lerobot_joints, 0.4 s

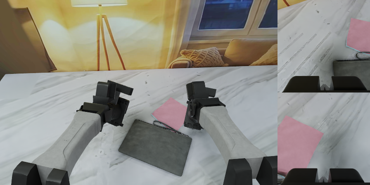R joints 3 136 119 -41 13 19, 554 -216 44, 53 -19 -83, -34 -94 1, 0. L joints -13 136 119 -29 9 11, 580 69 68, 64 -30 -71, -45 -89 -2, 0. Camera 102 -7 696, 71 0 -70, -2 -100 -2
{"right_j1.pos": 3.1, "right_j2.pos": 136.0, "right_j3.pos": 118.5, "right_j4.pos": -40.8, "right_j5.pos": 12.7, "right_j6.pos": 19.1, "right_grip.pos": 0, "left_j1.pos": -13.2, "left_j2.pos": 135.6, "left_j3.pos": 118.5, "left_j4.pos": -28.5, "left_j5.pos": 8.7, "left_j6.pos": 10.8, "left_grip.pos": 0}

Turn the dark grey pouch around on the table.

{"right_j1.pos": 3.1, "right_j2.pos": 135.3, "right_j3.pos": 116.4, "right_j4.pos": -39.6, "right_j5.pos": 12.9, "right_j6.pos": 19.5, "right_grip.pos": 0, "left_j1.pos": -13.5, "left_j2.pos": 137.8, "left_j3.pos": 117.4, "left_j4.pos": -29.9, "left_j5.pos": 9.1, "left_j6.pos": 10.7, "left_grip.pos": 0}
